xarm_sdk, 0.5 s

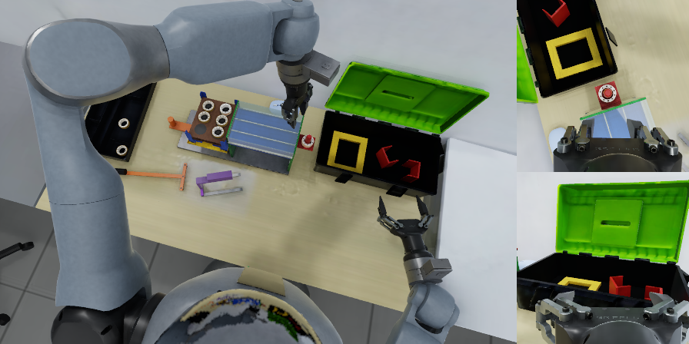R 419 -331 117, 93 27 -26, 28 -96 0, 103. L 519 2 234, -4 -17 -98, -94 33 -1, 47. Camera 124 8 948, 30 8 -95, 25 -97 0
right.set_servo_cartesian([418.7, -330.6, 116.6, -179.8, -74.9, 15.9])
right.set_gripper_position(850)
left.set_servo_cartesian([519.4, 1.7, 234.2, -179.2, -10.0, -109.3])
left.set_gripper_position(387)

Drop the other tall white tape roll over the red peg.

left.set_servo_cartesian([530.4, 70.4, 222.2, -179.4, -10.1, -116.6])
left.set_gripper_position(386)
